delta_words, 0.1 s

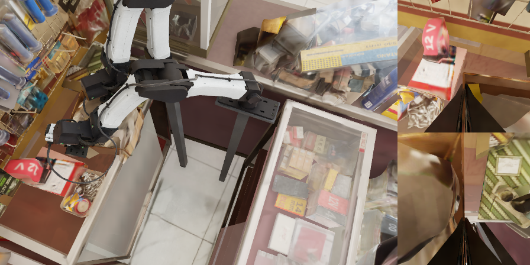R -308 907 499, -32 94 12, 29 -2 96, 3. L -444 918 330, -70 71 8, 7 -4 100, 3. Camera 1049, 0 92 38, 100 0 0

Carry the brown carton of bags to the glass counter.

R left 2 up 6 near 1 cw 1 tipleft 2 close 3 L up 23 away 1 tipnear 1 cw 2 tipleft 2 close 3
